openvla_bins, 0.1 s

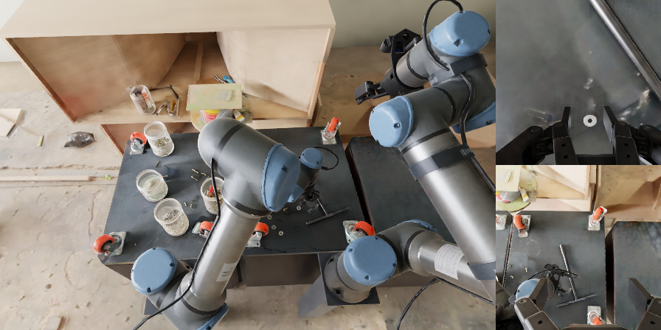R 349 -178 755, -2 12 99, 100 -6 3, 88. L 220 149 1167, 2 56 83, 95 25 -19, 40. Camera 1089, -2 -56 -83

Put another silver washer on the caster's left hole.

128 128 128 128 128 128 255 128 128 128 128 128 128 116
